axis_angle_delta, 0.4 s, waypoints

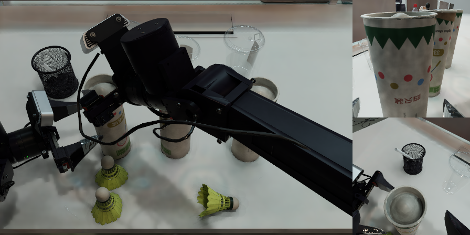R 407 129 250, 59 62 -51, 72 -69 -1, 87. L 413 189 120, 46 -89 -5, -89 -46 0, 87. Camera -4 9 702, 59 1 -81, 1 -100 -1

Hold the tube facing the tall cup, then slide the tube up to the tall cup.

right position: 0.0 0.0 0.0
left position: 1.8 -3.7 -0.3; rotation: 0.07 -0.01 1.00 1.0; gripper: 8.8
